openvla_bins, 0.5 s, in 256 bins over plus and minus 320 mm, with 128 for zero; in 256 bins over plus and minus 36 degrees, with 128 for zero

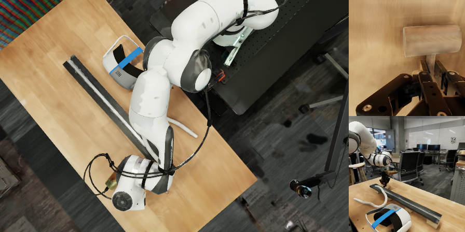R -130 258 1240, 10 -4 99, 63 -77 -9, 11. Camera 1240, 0 -6 -100

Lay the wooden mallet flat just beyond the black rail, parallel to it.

127 126 115 128 130 152 0
